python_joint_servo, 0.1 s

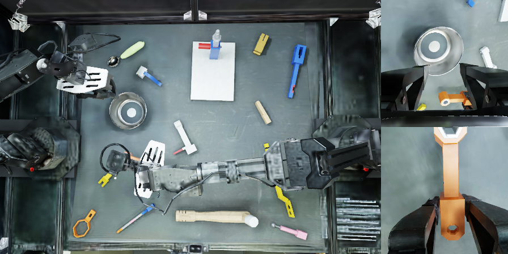R joints 7 46 -38 -8 65 27, -48 142 58, 9 29 -95, 95 -30 0, 22. L joints 49 -20 39 -23 62 -29, 145 237 148, -12 -35 -93, -5 -93 36, 40. Camera 1 -7 855, 8 2 -100, 0 -100 -2
right.servo_j([0.114, 0.809, -0.655, -0.132, 1.127, 0.463])
right.gripper.move(0.022)
left.servo_j([0.848, -0.344, 0.682, -0.396, 1.087, -0.504])
left.gripper.move(0.040)

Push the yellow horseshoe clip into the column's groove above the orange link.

right.servo_j([0.073, 0.740, -0.627, -0.147, 1.157, 0.518])
right.gripper.move(0.000)
